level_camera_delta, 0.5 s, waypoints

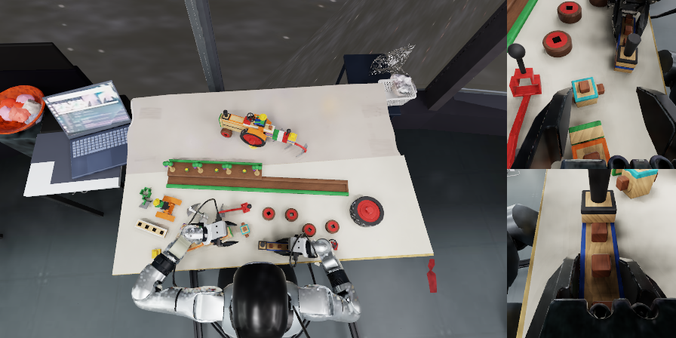R 72 1019 88, -91 41 5, 6 1 100, 31. L -84 937 126, 83 55 9, 11 -1 -99, 54. Camera 1031, -2 93 37, 100 2 0

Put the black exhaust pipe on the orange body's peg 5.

R500500500500500500487 L571542464500519507499
